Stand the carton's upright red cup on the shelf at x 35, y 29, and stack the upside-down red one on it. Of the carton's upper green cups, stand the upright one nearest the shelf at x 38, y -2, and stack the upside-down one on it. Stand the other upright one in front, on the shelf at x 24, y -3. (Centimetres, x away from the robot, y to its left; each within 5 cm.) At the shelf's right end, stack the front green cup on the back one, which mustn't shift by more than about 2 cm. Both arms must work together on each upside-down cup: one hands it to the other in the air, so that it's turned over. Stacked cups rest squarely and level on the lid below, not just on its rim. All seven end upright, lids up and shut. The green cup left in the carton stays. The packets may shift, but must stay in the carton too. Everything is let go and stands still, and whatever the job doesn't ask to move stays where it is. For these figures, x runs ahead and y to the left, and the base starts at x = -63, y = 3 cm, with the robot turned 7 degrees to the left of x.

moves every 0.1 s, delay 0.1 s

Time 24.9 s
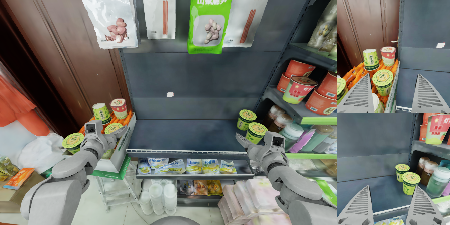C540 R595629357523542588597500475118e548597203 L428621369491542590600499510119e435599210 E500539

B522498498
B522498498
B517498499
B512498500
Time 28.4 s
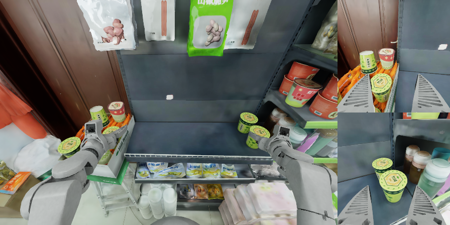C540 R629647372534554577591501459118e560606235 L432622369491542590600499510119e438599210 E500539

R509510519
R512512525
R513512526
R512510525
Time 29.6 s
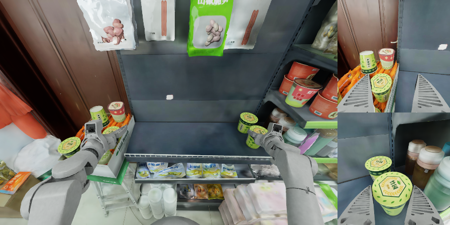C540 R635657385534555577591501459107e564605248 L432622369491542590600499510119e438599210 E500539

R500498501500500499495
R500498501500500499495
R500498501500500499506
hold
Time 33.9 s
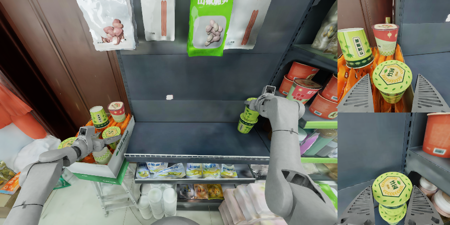C540 R634627417538554575589500455106e566593281 L414655386518553583598498480119e412594232 E500539

R498501499500500500514 L499503504500500501495
R498501499500500500510 L499502501500500501492
R499502498 L499502500500500501492
R499502498 L499502500500500501492
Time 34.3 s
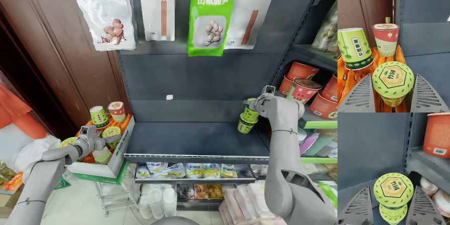C540 R633627418538553576589500455118e566593281 L414655388518552583598498480109e412594234 E500539

R499502499 L499502500500500501492
R499502499 L499502499499500501492
R500502499 L500503499499500501495
R500502499 L500503499500500501506
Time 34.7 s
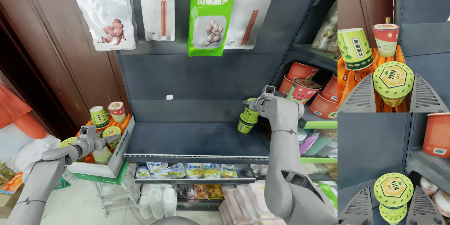C540 R633627417538553576589500455118e565593281 L414655388518553583598498480106e412594234 E500539

R499502499 L500502500
R499502499 L500503500
R499502499 L499503499
R500502499 L499503499
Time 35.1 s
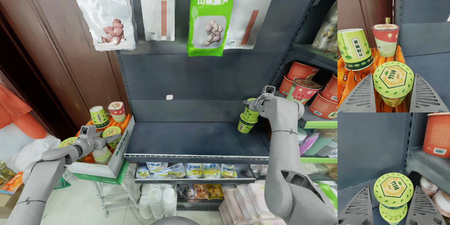C540 R633627417538553576589500455118e565593281 L414655388518552583598499479106e412594234 E500539

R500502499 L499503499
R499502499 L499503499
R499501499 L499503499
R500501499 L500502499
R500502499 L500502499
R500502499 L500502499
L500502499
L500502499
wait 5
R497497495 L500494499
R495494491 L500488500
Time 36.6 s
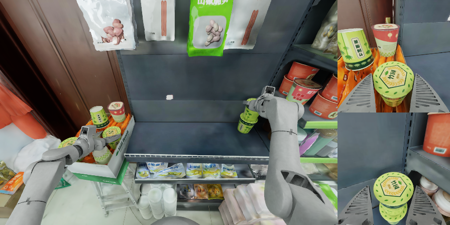C540 R633627417538553576589500455118e565594280 L414655388518553583598499479106e411594234 E500539

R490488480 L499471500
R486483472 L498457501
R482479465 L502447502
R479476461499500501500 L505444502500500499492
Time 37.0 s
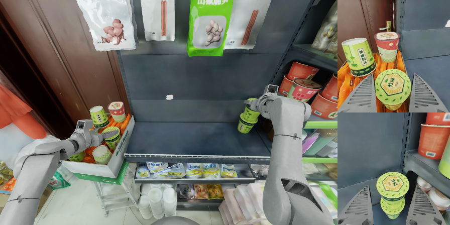C540 R630620409538553576589500455118e563596276 L413644387517553583598500480100e410593233 E500539

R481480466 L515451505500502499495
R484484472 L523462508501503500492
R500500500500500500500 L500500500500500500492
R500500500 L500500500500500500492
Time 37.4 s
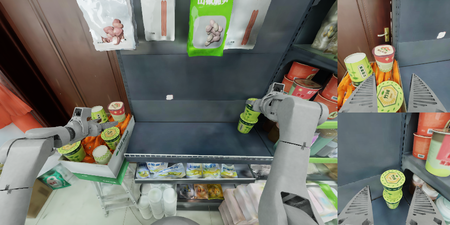C540 R625613398539553575589500454118e559598271 L418630388518553583598500479089e408592236 E500539

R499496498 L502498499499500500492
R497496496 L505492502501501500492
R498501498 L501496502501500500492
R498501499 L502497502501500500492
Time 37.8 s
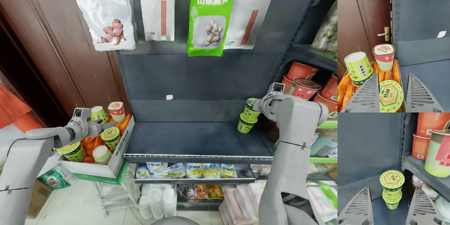C540 R625612398539553575589499454118e559598271 L417630388518554582598500479076e408592236 E500539

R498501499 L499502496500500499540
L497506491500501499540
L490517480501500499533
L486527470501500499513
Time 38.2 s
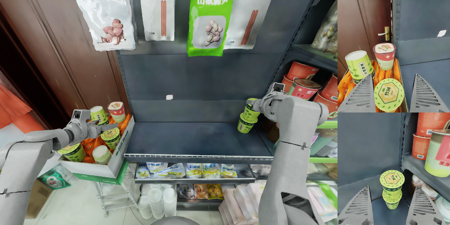C540 R625612398539553575589499454118e559598271 L416632386518554583598500479110e408592233 E500539

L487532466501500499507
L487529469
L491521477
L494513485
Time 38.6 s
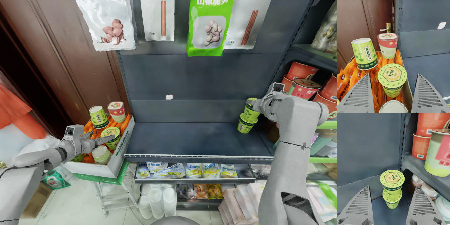C540 R624613398539553575589500455118e559598271 L410643374518552583598500479118e410591221 E500539

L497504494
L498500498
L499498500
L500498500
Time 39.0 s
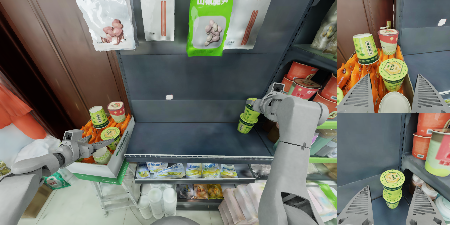C540 R624613398539553575589500455118e559598271 L409646372518553583598499479118e411591219 E500539

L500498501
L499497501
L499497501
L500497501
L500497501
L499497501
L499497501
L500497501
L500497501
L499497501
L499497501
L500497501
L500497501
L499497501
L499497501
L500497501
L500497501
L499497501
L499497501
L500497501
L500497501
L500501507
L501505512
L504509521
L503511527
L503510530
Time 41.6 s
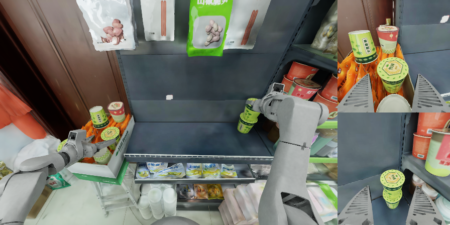C540 R624613398539553575589500455118e559598271 L410650376518553583598499479118e411592223 E500539

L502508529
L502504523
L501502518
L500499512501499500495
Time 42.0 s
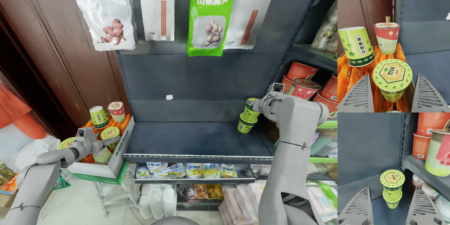C540 R624613398539553575589500455118e559598271 L412656385518553583598499479118e411594231 E500539

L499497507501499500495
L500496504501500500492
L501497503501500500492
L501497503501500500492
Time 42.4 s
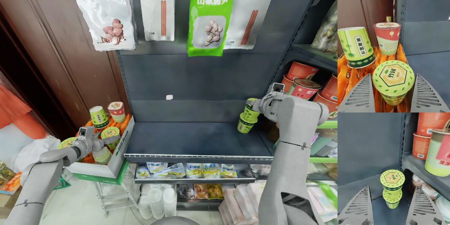C540 R624613398539553575589500455118e559598271 L412656386517553583598499480107e412594233 E500539

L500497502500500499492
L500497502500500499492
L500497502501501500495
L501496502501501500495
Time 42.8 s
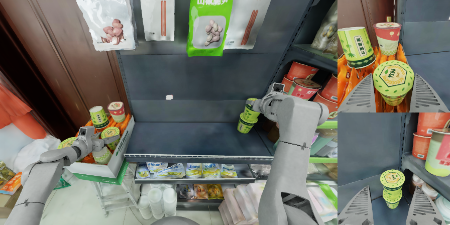C540 R624613398539553575589500455118e559598271 L412656387517553583598499480105e412594233 E500539

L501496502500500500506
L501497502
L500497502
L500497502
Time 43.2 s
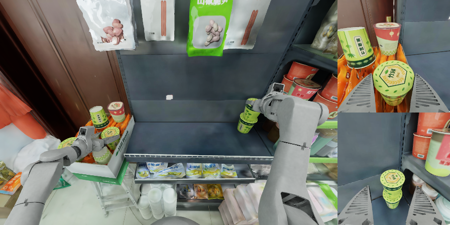C540 R624613398539553575589500455118e559598271 L412656387517553583598499480105e412594233 E500539

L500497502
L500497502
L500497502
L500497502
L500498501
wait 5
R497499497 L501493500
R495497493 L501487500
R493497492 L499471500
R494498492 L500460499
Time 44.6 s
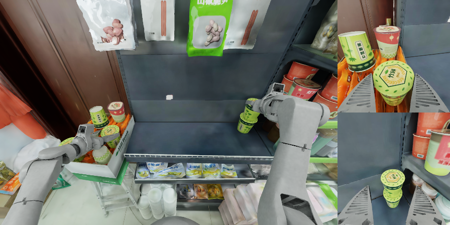C540 R623612396539553575589500455118e558598270 L412651387517553583598500480105e411594233 E500539

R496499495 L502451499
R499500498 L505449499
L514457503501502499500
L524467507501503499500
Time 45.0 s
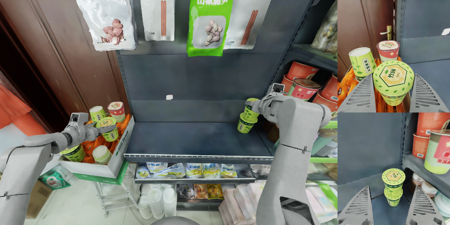C540 R621611395538553576589500455118e557599269 L413633387517553583598499480105e409592234 E500539

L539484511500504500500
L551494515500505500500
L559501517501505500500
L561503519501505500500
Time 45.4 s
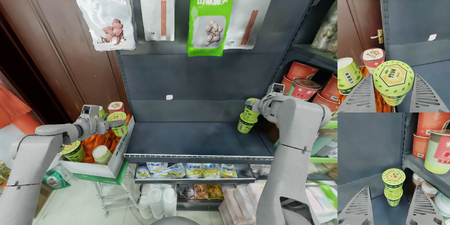C540 R621611395538553576589500455118e557599269 L431628391523553582596499473105e410593240 E500539

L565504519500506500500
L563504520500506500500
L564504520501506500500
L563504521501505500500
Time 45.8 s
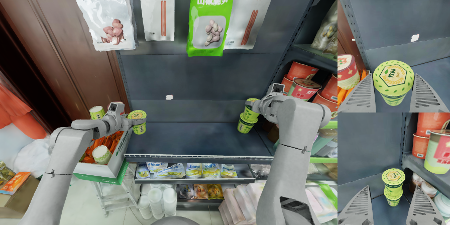C540 R622611395538553575589500455118e557599269 L458631397530553579594499465105e417597250 E500539

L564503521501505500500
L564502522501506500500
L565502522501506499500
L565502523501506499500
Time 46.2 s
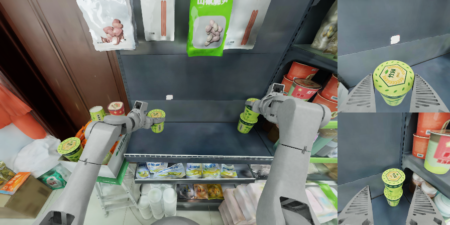C540 R622611395538553575589500455118e557599269 L485635403537553576590499456105e426598262 E500539

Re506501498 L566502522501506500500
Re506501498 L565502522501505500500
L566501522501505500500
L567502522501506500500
